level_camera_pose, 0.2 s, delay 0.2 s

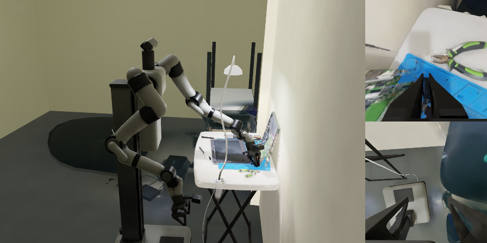R 16 966 1293, 34 94 -7, -20 0 -98, 89. L 424 856 1630, 28 83 -47, -93 12 -35, 11. Base. Camera 876, 0 34 94, 100 0 0
R504742573534594493480500402089 L606714657528583453407512465011 B500500500

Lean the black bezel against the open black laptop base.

L606714656529584454408511462010
